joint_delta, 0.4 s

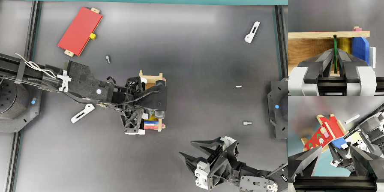R joints 45 2 39 -72 52 -24, -146 -99 125, 31 75 -58, -59 64 50, 49. L joints -5 9 26 5 25 -9, -32 12 78, 0 -50 -87, -100 0 0, 3. Camera -173 14 812, 25 2 -97, 3 -100 -1

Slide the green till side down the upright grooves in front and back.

R500500500500500500501 L500500501502497497515
